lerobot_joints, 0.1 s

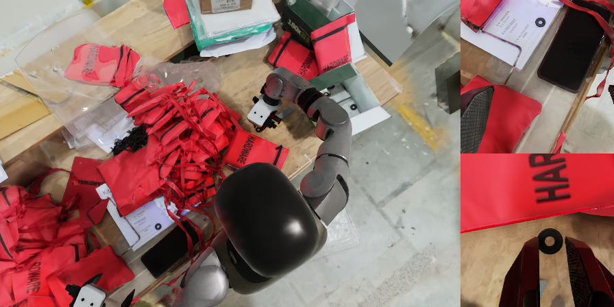R joints -57 -55 54 39 13 -25 84, 265 -178 46, -21 43 -88, 91 40 -2, 17. L joints 71 68 54 15 -50 -25 -87, 80 342 151, 39 -54 -75, -82 -58 -1, 82. Camera 24 53 876, 25 -13 -96, -52 -86 -2
{"right_j1.pos": -56.9, "right_j2.pos": -55.5, "right_j3.pos": 54.0, "right_j4.pos": 38.8, "right_j5.pos": 12.7, "right_j6.pos": -25.2, "right_j7.pos": 83.8, "right_grip.pos": 20, "left_j1.pos": 70.7, "left_j2.pos": 67.9, "left_j3.pos": 53.7, "left_j4.pos": 14.6, "left_j5.pos": -49.6, "left_j6.pos": -25.1, "left_j7.pos": -86.7, "left_grip.pos": 100}

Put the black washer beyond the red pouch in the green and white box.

{"right_j1.pos": -57.4, "right_j2.pos": -55.4, "right_j3.pos": 53.7, "right_j4.pos": 39.0, "right_j5.pos": 13.1, "right_j6.pos": -25.4, "right_j7.pos": 84.3, "right_grip.pos": 0, "left_j1.pos": 70.7, "left_j2.pos": 67.9, "left_j3.pos": 53.7, "left_j4.pos": 14.6, "left_j5.pos": -49.6, "left_j6.pos": -25.1, "left_j7.pos": -86.7, "left_grip.pos": 100}
